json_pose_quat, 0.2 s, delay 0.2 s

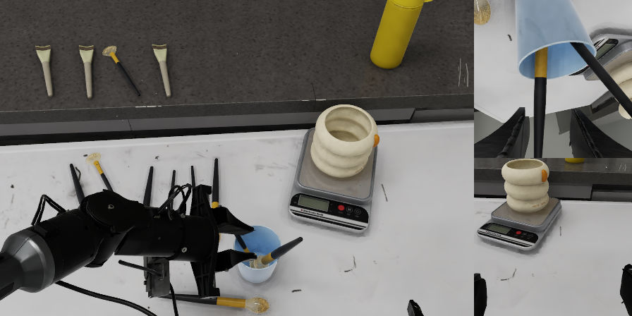R 178 -292 145, 95 5 -31, 6 -100 4, 100. L 278 -26 139, 20 -74 -64, 97 6 23, 31. Camera 8 -8 717, 59 -2 -81, -4 -100 0
{"right": {"position": [0.178, -0.292, 0.145], "rotation": [0.002, -0.807, -0.037, -0.589], "gripper": 0.100}, "left": {"position": [0.278, -0.026, 0.139], "rotation": [0.370, 0.656, 0.627, -0.201], "gripper": 0.031}}

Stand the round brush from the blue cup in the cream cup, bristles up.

{"left": {"position": [0.263, -0.039, 0.168], "rotation": [0.386, 0.656, 0.602, -0.243], "gripper": 0.030}}
